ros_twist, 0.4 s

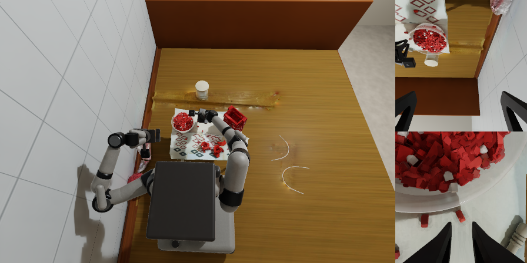R 559 4 34, 16 36 -92, 99 -6 15, 22. L 281 258 352, 55 0 -83, -1 100 -1, 90. Camera -194 -30 1315, 46 3 -89, 3 -100 -2

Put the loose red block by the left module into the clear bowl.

right_twist: {linear: {x: 0.001, y: 0.007, z: -0.020}, angular: {x: 0.00, y: 0.00, z: 0.00}}
right_gripper: {position: 0.022}
left_twist: {linear: {x: 0.000, y: 0.000, z: 0.000}, angular: {x: 0.00, y: 0.00, z: 0.00}}
left_gripper: {position: 0.089}
